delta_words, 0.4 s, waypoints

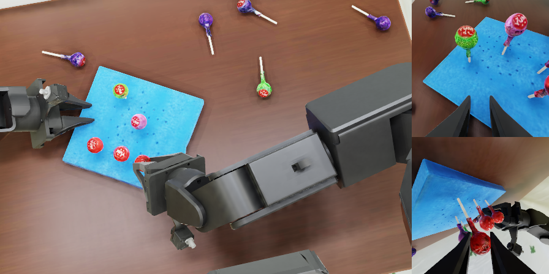R -96 963 187, -63 63 45, -78 -48 -41, 24. L -207 1024 292, 80 57 17, 20 1 -98, 24. Camera 1055, 0 97 24, 100 0 0

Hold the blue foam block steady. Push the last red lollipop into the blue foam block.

R right 2 down 5 away 5 tipaway 1 cw 1 tipright 1 close 24 L right 0 open 1
